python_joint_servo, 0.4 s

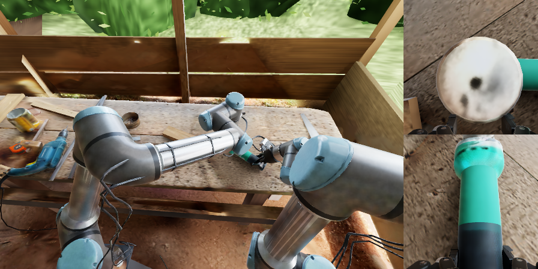R joints 69 -76 134 -156 -61 106, 506 -267 28, 28 41 -87, 82 -57 0, 52. L joints 38 -57 78 -112 -85 -198, 555 -98 114, 8 5 -100, -56 -83 -8, 56. Camera -47 -17 890, 64 4 -77, 6 -100 0
right.servo_j([1.212, -1.331, 2.337, -2.714, -1.066, 1.859])
right.gripper.move(0.052)
left.servo_j([0.660, -0.993, 1.358, -1.948, -1.475, -3.457])
left.gripper.move(0.056)

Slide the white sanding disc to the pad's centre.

right.gripper.move(0.012)
left.servo_j([0.660, -0.986, 1.347, -1.943, -1.475, -3.454])
